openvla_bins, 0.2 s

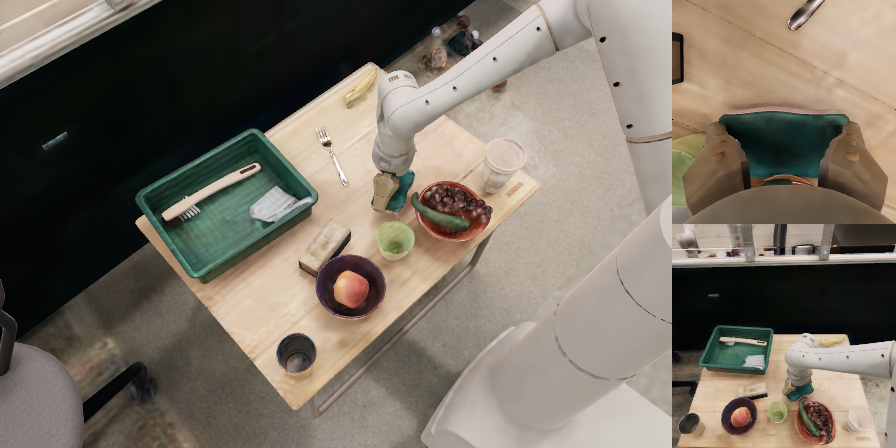R 121 -86 1244, -1 51 86, 36 -80 48, 116. Camera 1088, 0 -51 -86

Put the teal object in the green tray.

117 122 119 128 128 128 138
